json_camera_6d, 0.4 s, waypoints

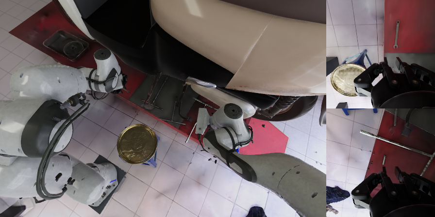R 270 123 904, 1 33 94, 22 -92 32, 32. L -256 -120 960, -1 31 95, 52 -81 27, 32. Camera 1296, 0 -39 -92
{"right": {"position": [0.270, 0.123, 0.904], "rotation": [-0.975, -0.206, 0.085, 0.222, -0.921, 0.320], "gripper": 0.032}, "left": {"position": [-0.256, -0.120, 0.960], "rotation": [-0.856, -0.493, 0.155, 0.517, -0.812, 0.271], "gripper": 0.032}}

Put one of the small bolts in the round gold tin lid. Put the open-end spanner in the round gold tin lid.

{"right": {"position": [0.269, 0.124, 0.902], "rotation": [-0.972, -0.209, 0.109, 0.234, -0.917, 0.323], "gripper": 0.032}, "left": {"position": [-0.283, -0.168, 1.034], "rotation": [-0.832, -0.510, 0.217, 0.554, -0.761, 0.337], "gripper": 0.032}}
